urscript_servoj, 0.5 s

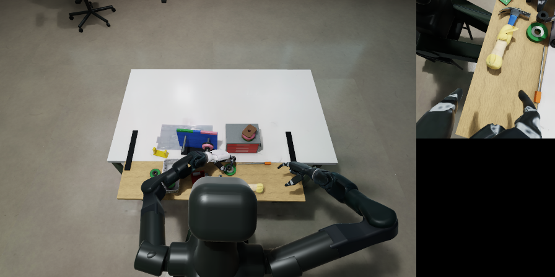R joints -90 -87 112 -9 39 -6 7, 388 -305 178, -16 47 -87, 95 30 -2, 79, tips 8 76 177, 7 170 187, -5 90 119, -23 94 124, -42 95 121. L joints -62 22 -54 19 10 5 -28, 479 -56 76, -30 -36 -88, 71 -70 5, 29, tips -14 110 164, -14 164 173, 1 110 113, 22 112 112, 38 116 113. Camera -89 12 1257, 53 4 -85, 4 -100 -1
servoj([-1.5755, -1.5163, 1.9524, -0.1639, 0.6798, -0.1095, 0.1245]) # right
rq_move(35) # right
set_thumb([0.008, 0.076, 0.177]) # right
set_index([0.007, 0.170, 0.187]) # right
set_middle([-0.005, 0.090, 0.119]) # right
set_ring([-0.023, 0.094, 0.124]) # right
set_little([-0.042, 0.095, 0.121]) # right
servoj([-1.0840, 0.3775, -0.9506, 0.3396, 0.1810, 0.0820, -0.4863]) # left
rq_move(174) # left
set_thumb([-0.014, 0.110, 0.164]) # left
set_index([-0.014, 0.164, 0.173]) # left
set_middle([0.001, 0.110, 0.113]) # left
set_ring([0.022, 0.112, 0.112]) # left
set_little([0.038, 0.116, 0.113]) # left

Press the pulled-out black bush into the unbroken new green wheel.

servoj([-1.5675, -1.5163, 1.9388, -0.1639, 0.6771, -0.1066, 0.1294]) # right
rq_move(20) # right
servoj([-1.1069, 0.3324, -0.9902, 0.4457, 0.2173, 0.0247, -0.4842]) # left
rq_move(255) # left
set_thumb([-0.014, 0.109, 0.165]) # left
